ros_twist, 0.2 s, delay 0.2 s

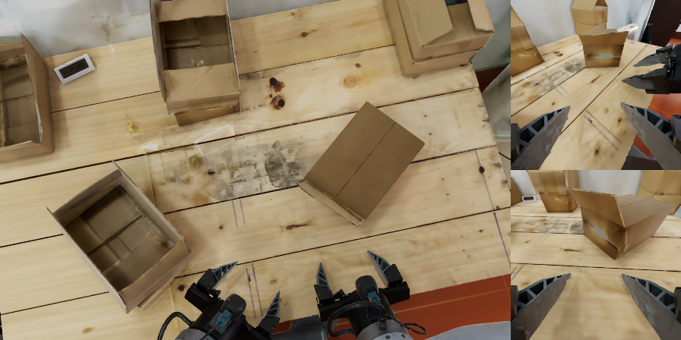R 217 -147 29, 79 3 -62, 4 -100 0, 78. L 213 8 55, 55 -57 -61, -72 -70 0, 78. Camera 147 19 1071, 23 -5 -97, -20 -98 0

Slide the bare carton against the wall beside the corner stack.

right_twist: {linear: {x: 0.049, y: 0.024, z: -0.002}, angular: {x: 0.00, y: 0.00, z: -0.01}}
right_gripper: {position: 0.078}
left_twist: {linear: {x: -0.083, y: 0.114, z: -0.010}, angular: {x: 0.02, y: 0.02, z: -0.03}}
left_gripper: {position: 0.078}
